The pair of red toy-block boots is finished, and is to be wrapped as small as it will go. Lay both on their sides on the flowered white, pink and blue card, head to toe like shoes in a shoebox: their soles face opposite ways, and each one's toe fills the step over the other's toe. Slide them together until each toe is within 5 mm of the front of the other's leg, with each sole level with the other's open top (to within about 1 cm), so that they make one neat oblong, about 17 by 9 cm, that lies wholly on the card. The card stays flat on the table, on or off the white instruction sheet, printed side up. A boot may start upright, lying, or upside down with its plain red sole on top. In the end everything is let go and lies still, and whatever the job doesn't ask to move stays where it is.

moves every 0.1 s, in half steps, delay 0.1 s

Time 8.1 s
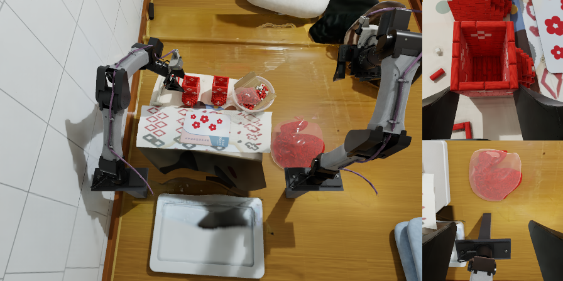C567 R612677382499588547600502498087 L467735417587546481480498402062

L500486500
L500468500
L507442497509506506490
L515416499520512510490
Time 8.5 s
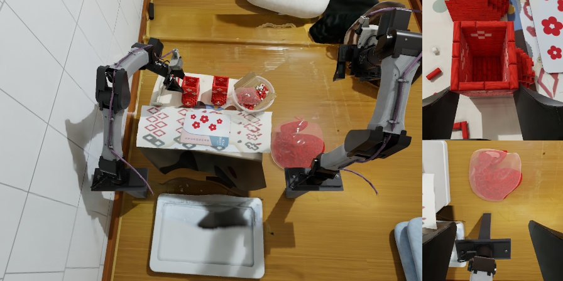C567 R612677382499588547600502498087 L465734416585548479480493402062

L529420495536520513490
L541432486546528515490
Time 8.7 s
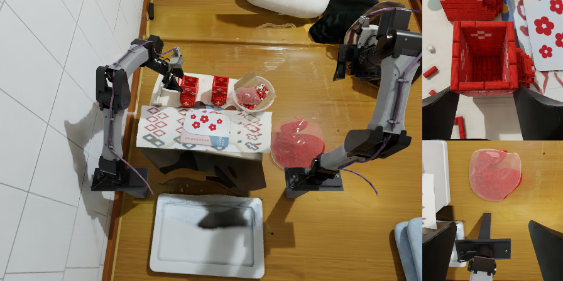C567 R612677382499588547600502498087 L466730415582552478477496403062

L542450471545530519490
L541458469545530519490
